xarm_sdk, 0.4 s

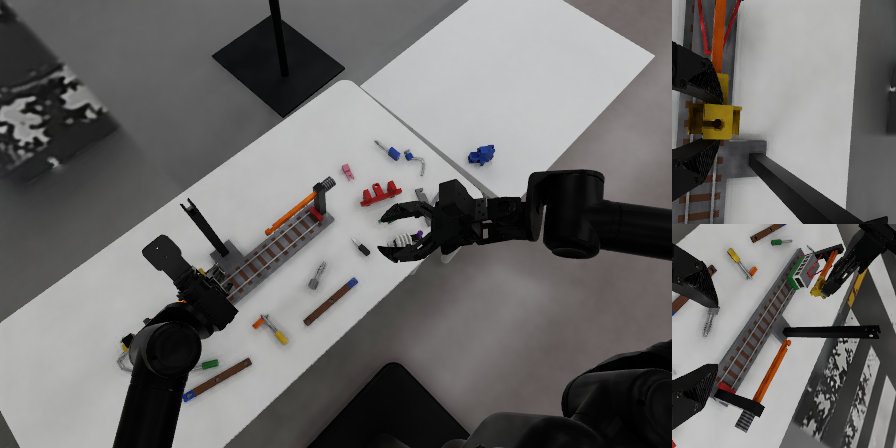R 400 -274 270, 64 51 -57, 61 -79 -1, 55. L 613 54 179, 52 -2 -85, -1 -100 1, 28. Camera 242 6 1053, 28 -27 -92, -69 -72 0
right.set_servo_cartesian([400.1, -274.2, 269.7, -179.0, -55.2, 37.1])
right.set_gripper_position(558)
left.set_servo_cartesian([613.2, 53.7, 179.2, 179.3, -31.6, -0.4])
left.set_gripper_position(280)

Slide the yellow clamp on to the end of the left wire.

right.set_servo_cartesian([400.3, -274.2, 269.7, -179.0, -55.2, 37.0])
right.set_gripper_position(565)
left.set_servo_cartesian([611.7, 54.4, 178.2, 179.0, -31.6, -0.2])
left.set_gripper_position(386)
